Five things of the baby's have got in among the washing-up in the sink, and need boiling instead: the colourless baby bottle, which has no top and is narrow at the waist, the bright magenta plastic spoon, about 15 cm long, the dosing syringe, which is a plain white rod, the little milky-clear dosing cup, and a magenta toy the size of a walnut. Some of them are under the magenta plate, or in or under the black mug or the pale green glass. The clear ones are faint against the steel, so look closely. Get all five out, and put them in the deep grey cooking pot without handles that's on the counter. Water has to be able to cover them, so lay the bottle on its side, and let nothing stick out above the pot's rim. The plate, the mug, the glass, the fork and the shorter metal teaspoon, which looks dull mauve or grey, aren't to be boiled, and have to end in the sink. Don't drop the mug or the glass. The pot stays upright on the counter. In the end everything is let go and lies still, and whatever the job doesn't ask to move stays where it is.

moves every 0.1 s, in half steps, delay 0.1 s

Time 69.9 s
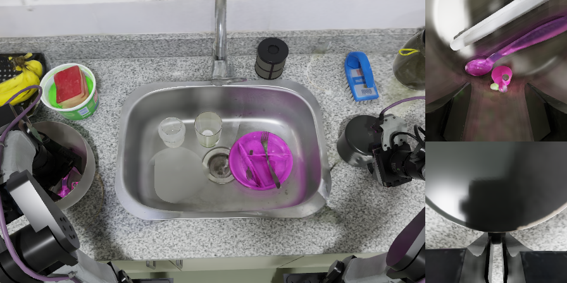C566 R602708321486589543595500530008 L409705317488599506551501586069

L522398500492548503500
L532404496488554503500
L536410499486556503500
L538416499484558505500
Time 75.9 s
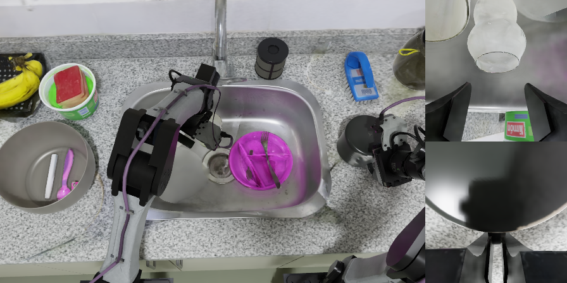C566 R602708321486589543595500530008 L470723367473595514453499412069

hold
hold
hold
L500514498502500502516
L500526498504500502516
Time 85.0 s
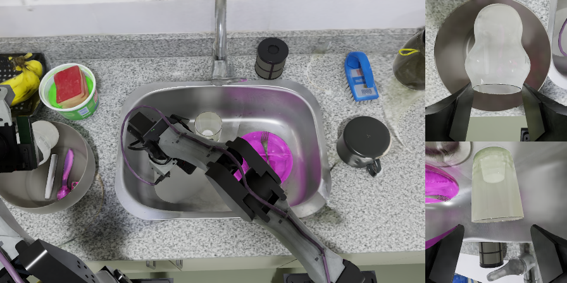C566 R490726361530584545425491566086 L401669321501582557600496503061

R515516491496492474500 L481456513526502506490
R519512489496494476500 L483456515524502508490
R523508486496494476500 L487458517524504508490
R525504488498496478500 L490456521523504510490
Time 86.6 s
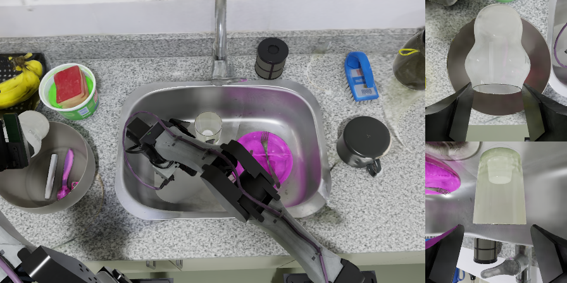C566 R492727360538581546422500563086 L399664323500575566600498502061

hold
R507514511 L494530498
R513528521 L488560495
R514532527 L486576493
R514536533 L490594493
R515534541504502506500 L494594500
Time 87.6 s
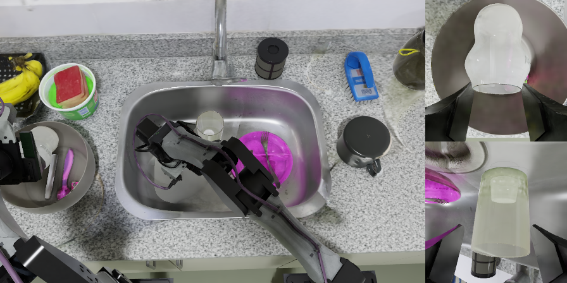C566 R496737363540581544422505562086 L397682322498575566600500503061

R502512532507502509500 L500564500
R502512530505502508500 L502562496496500494490
R502512526505502508500 L502558496496500494490
R498508526505502508500 L504558496494500494490
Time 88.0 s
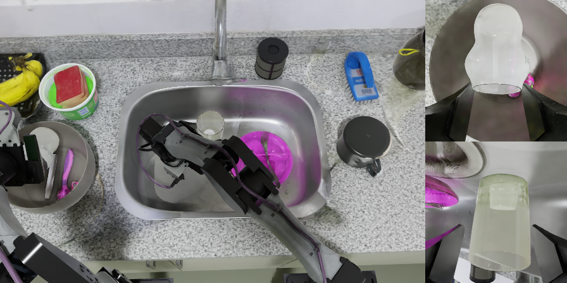C566 R497740365540581544422505562086 L397686323497574567600502503061

R498504526507502509500 L506558494495500492490
R498504526505502508500 L508560495495500492490
R498504526505502508500 L511558493495500492490
R498504526505502508500 L511556493493500489490
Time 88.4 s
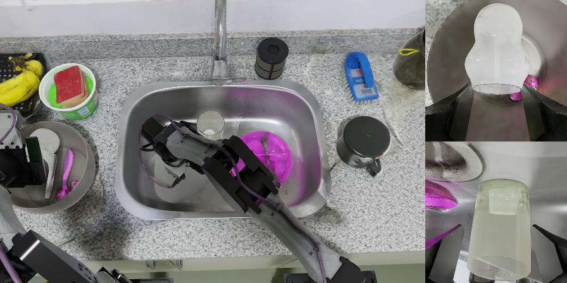C566 R498741365540581543422505562086 L396688323496574568600502503061

R496500526507502509500 L511550493493500489490
R496496524507502511500 L511546493493500489490
R494494524507502511500 L513542491493500489490
R494494522507502509500 L513542491493500489490
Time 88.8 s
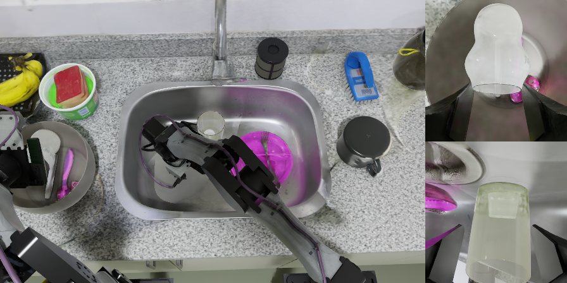C566 R498742366540581544422505562086 L396689323496573568600503503061

R494492522505502508500 L513542489493500489490
R495492518505502508500 L513536491493500489490
R495492514504502506500 L508520495496500494490
R491492509504500506500 L504506498
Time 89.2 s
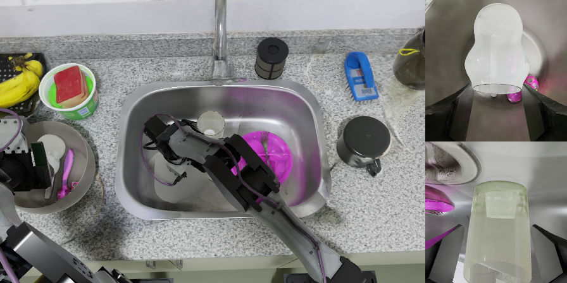C566 R499742368539581545422502563086 L397694322499575566600499503061

R492492505 L504506496
R492494503 L502506496
R494494502 L502504496
R496494500 L502504496
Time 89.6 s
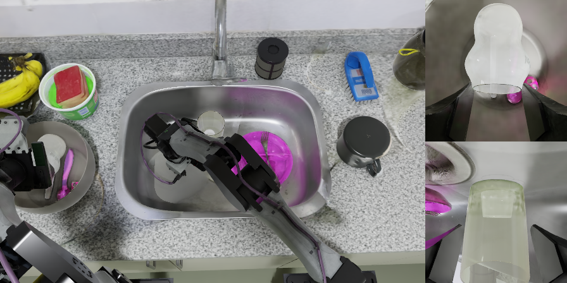C566 R498742368538581546422501563086 L397694322499575566600499502061

R496494500 L502504496
R496494500 L502504496
R496494500 L502504496
R496494500 L502504496
R496494500 L502504496
R498494500 L502504496
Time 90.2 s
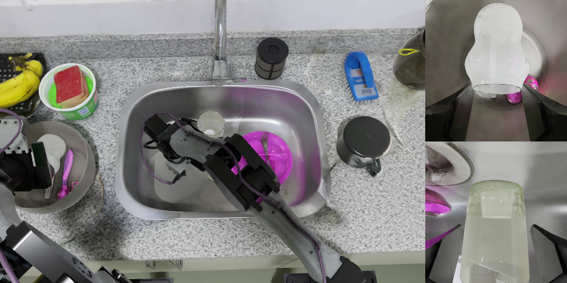C566 R498742368537581545422501563086 L397694322499575566600499502061

R498494500 L502504496
R498494500 L502504496
R498494500 L502504496
R498494500500500500460 L502504496498500500516
R498494500500500500460 L502504498498500500516
R498494502500500500460 L502502498498500500515
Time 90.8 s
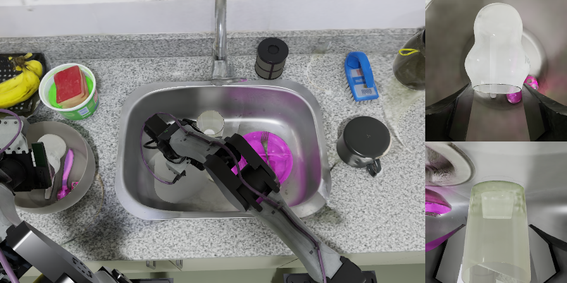C566 R498742368537581545422501563077 L398695322500576566600498502075

R500494502500500500460 L498496500
R500494502500500500460 L496492502
R498494502 L496492502
R498494500 L496492502
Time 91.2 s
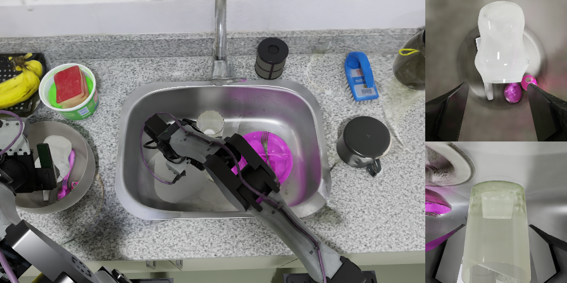C566 R498742368537581545422501563077 L398695321501576565600497503076

R498494500 L496492502
R500494502 L496492504
R500494502 L496492504
R500494502 L496492504
R500496502 L496462504
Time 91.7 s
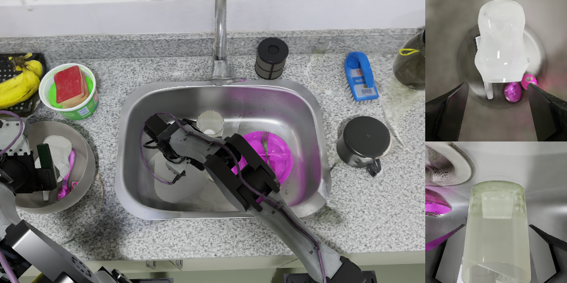C566 R498742368537581545422501563077 L398696321500576565600497503076

R500496502 L496432504
R500496502 L498432504
R498458502 L503422488
R498420500500502502490 L510416473
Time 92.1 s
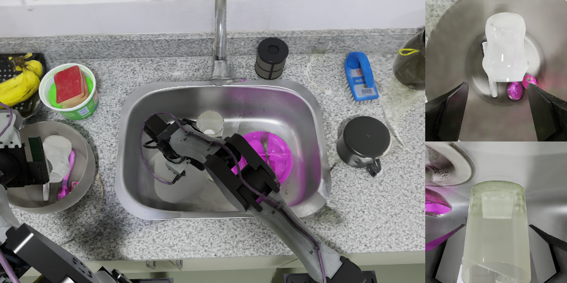C566 R498742368537582544422502563077 L396687323499576565600499503076

R489406487495504516490 L510434475
R477402480490506529490 L511458483
R472426466485508539490 L517488489
R475460450477510540490 L513496493
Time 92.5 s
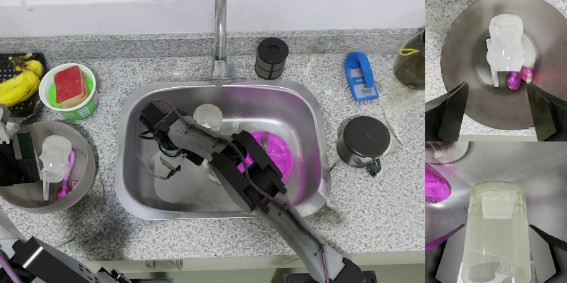C566 R493726367526587541422494563077 L396679320498576565600499504076

R480496438471510538490 L508494497
R479512434467512538490 L506492500
R476512436467512540490 L504492502
R472504442469514544490 L504490502
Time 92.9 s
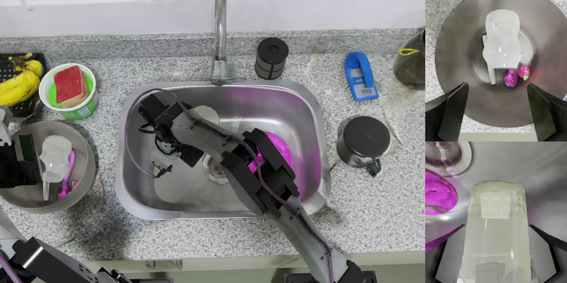C566 R490724358511596527425490566077 L397679319499577564600498503076

R470498448471514546490 L502492502
R467496454472516548490 L502494502
R463500455472516550490 L502496502
R459504455470516552490
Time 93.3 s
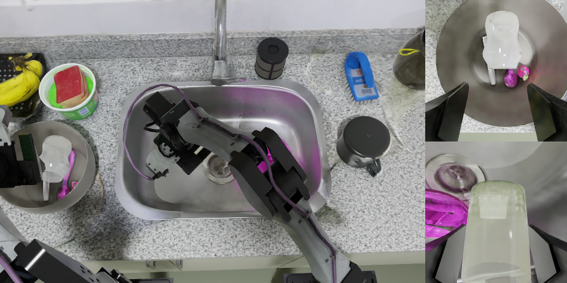C566 R488723349492599510432487572077 L397678319500576565600498503076

R453506457470514552490
R449504456470514554490
R447504458470514554490
R445502456470514556490
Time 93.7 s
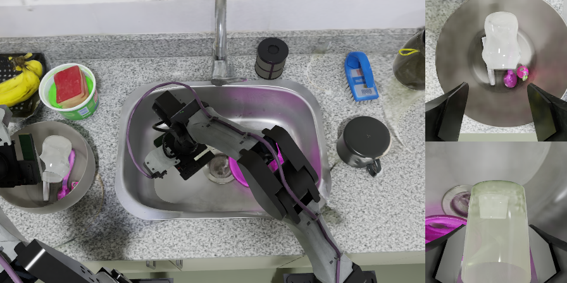C566 R485724342476597498438486577077 L398678319500576565600498502076

R441502456470514558490
R439500456468512558490
R437500455468510560490
R435498455468510560490
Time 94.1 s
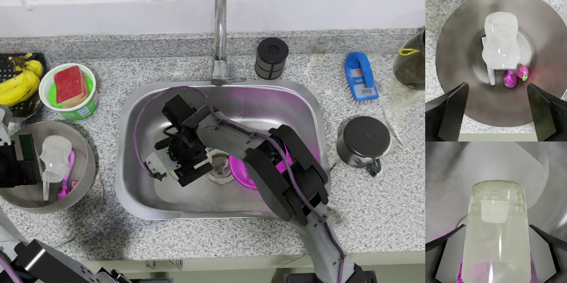C566 R481726335458590486446487583077 L398678319500576565600498502076

R437496451468510558490
R439492456470508556490
R442486466474506552490
R446482472479504547490
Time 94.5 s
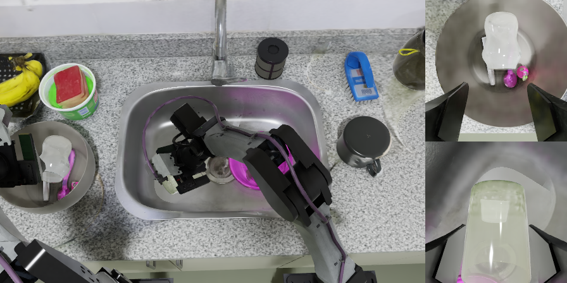C566 R477730327443579477452490587077 L398678319500576565600498502076

R451478478483502541490
R457478479485502537490
R461480479485500535490
R464482477486500533490
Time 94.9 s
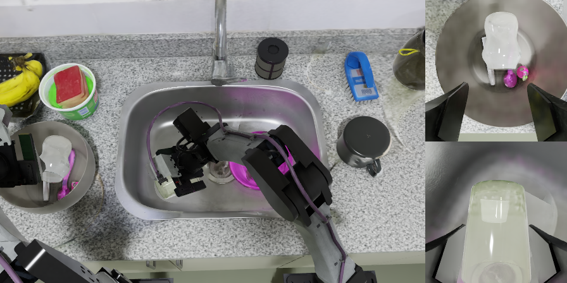C566 R474730325435572475456491589077 L398678319500576565600498502076

R464480477486500533490
R466482475486500531490
R469482480488498527490
R471480484490496525490
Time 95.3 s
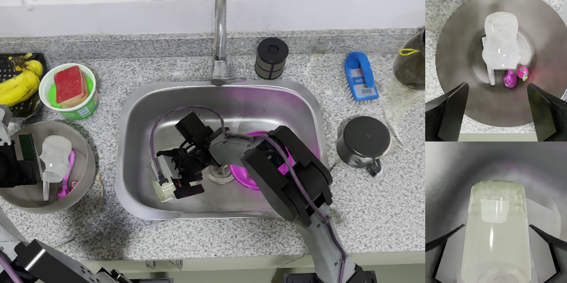C566 R473730323431567473458492590077 L398678319500576565600498502076

R473478488492496524490
R477480486492496522490
R477482486493496520490
R479484486493496520490
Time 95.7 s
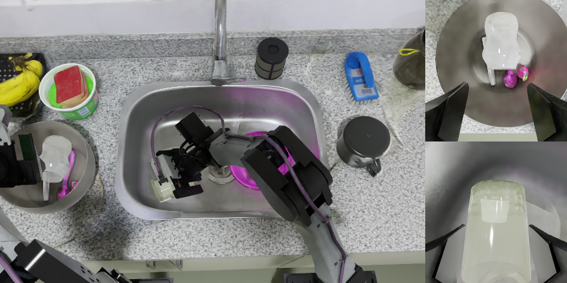C566 R472730323429565473458492591077 L397678319500576565600498502076

R481484489495496518490
R483486491497496516490
R486486495497496512490
R490488497499496508490
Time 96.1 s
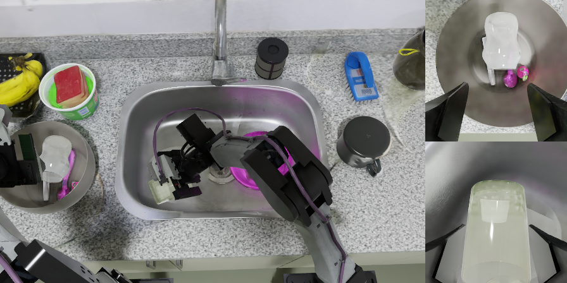C566 R470729321426560471458492590077 L397678319500576565600498502076

R494492500
R498496502
hold
hold
